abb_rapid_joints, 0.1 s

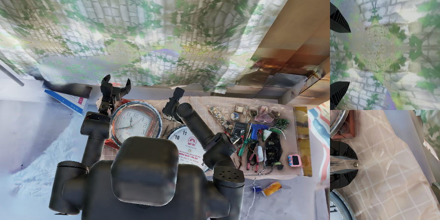R joints -34 -10 50 -59 -104 32 -67, 425 -71 30, 8 -3 -100, -36 -93 0, 20. L joints 0 11 -6 -94 9 15 -3, 578 211 219, 95 -16 -28, -16 -99 0, 94. Camera 2 -45 1420, 32 1 -95, 6 -100 1
T_ROB_R: MoveAbsJ [-33.8,-10.2,50.0,-59.1,-104.3,31.5,-67.0], vmax, fine, tool0;
T_ROB_R: g_MoveTo 19.7;
T_ROB_L: MoveAbsJ [-0.4,11.3,-6.3,-94.1,9.1,14.8,-2.6], vmax, fine, tool0;
T_ROB_L: g_MoveTo 94.4;

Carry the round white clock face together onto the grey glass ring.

T_ROB_R: MoveAbsJ [-32.3,-12.5,48.1,-66.3,-107.0,31.9,-72.5], vmax, fine, tool0;
T_ROB_R: g_MoveTo 21.0;
T_ROB_L: MoveAbsJ [2.1,15.2,-11.2,-101.5,13.4,23.1,3.5], vmax, fine, tool0;
T_ROB_L: g_MoveTo 83.9;
